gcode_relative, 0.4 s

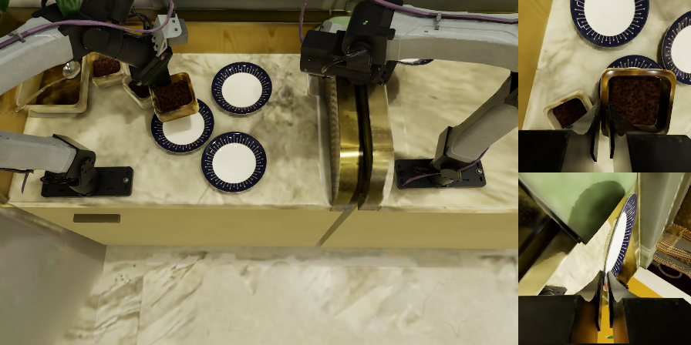R 183 -256 194, 65 -37 -66, 59 -31 75, 6. L 202 209 121, 17 -62 -77, -96 -28 2, 10. Camera -287 16 830, 35 -1 -94, -2 -100 0

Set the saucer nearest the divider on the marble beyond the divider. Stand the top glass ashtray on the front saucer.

T1 G91 G1 X6.2 Y-47.3 Z-9.8 A-0.8 B-0.8 C-11.0 S0.0
T2 G91 G1 X-19.6 Y-23.6 Z-1.0 A-0.1 B0.1 C-4.6 S0.0
